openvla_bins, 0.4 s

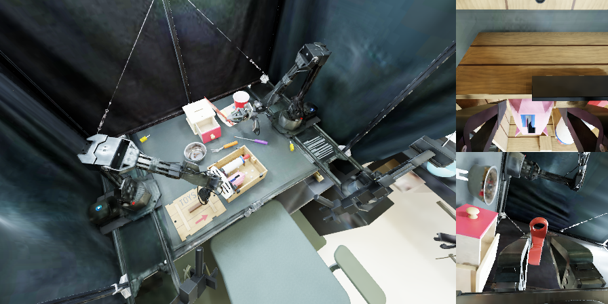R 0 -163 857, -88 41 -25, 17 -23 -96, 22. L 14 143 819, 42 19 89, -58 -70 42, 62. Camera 837, 0 -52 -85

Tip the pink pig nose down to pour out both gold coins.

131 152 129 132 96 126 1 128 128 127 128 128 128 255
